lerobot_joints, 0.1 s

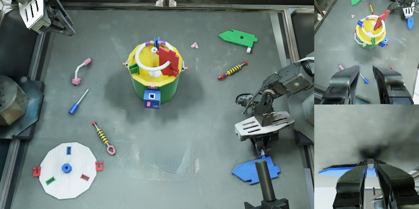R joints 5 -2 58 36 44 53, -116 -279 16, -41 -12 -90, 27 -96 1, 10. L joints 22 -39 27 -7 68 -2, 75 217 309, 9 -56 -83, -92 -36 14, 23. Camera -374 3 836, 44 2 -90, 3 -100 -1
{"right_j1.pos": 5.4, "right_j2.pos": -2.4, "right_j3.pos": 57.7, "right_j4.pos": 35.6, "right_j5.pos": 44.4, "right_j6.pos": 52.7, "right_grip.pos": 15, "left_j1.pos": 21.9, "left_j2.pos": -39.3, "left_j3.pos": 26.7, "left_j4.pos": -7.5, "left_j5.pos": 68.5, "left_j6.pos": -1.8, "left_grip.pos": 37}

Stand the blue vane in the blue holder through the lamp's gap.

{"right_j1.pos": 6.5, "right_j2.pos": -8.7, "right_j3.pos": 52.7, "right_j4.pos": 28.2, "right_j5.pos": 53.8, "right_j6.pos": 60.1, "right_grip.pos": 0, "left_j1.pos": 21.9, "left_j2.pos": -39.3, "left_j3.pos": 26.7, "left_j4.pos": -7.5, "left_j5.pos": 68.5, "left_j6.pos": -1.8, "left_grip.pos": 38}
